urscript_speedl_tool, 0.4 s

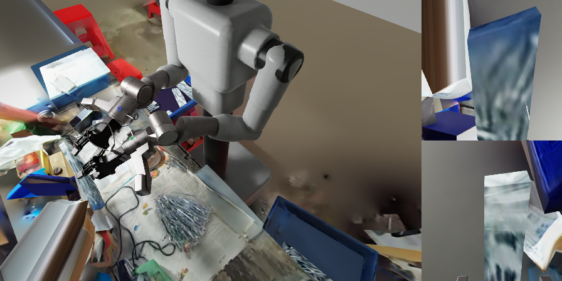R -374 588 384, -54 29 -79, 23 95 20, 61. L -353 596 319, -85 30 -43, -24 -95 -20, 32. Camera 892, 0 80 60, 100 0 0

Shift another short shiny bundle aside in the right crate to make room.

speedl(in_tool([-0.013, -0.001, 0.072, 0.00, 0.00, 0.00]), a=5) # right
rq_move(176) # right
speedl(in_tool([0.000, 0.000, 0.000, 0.00, 0.00, 0.00]), a=5) # left
rq_move(255) # left
